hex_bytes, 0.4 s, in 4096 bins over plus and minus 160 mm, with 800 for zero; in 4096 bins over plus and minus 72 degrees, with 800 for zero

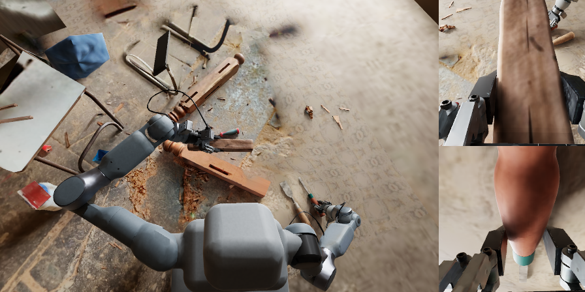R 592 1487 170, -19 90 39, -91 0 -42, 34. L 11 968 359, 79 61 -1, -1 0 -100, 49. Camera 1506, 0 94 35, 100 0 0

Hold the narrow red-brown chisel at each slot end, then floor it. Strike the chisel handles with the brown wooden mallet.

800804803800800800671800800800800800800EE1
